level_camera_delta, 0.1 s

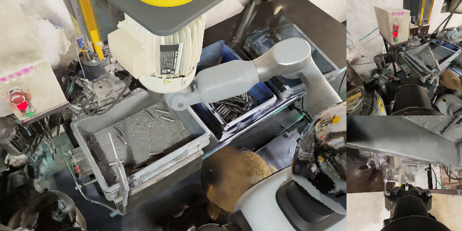R -208 857 732, -78 29 55, -58 -1 -82, 10. L -385 751 196, 4 60 80, 100 0 -4, 102. Camera 1031, 0 84 54, 100 0 0

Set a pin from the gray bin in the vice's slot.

R501500502500500500513
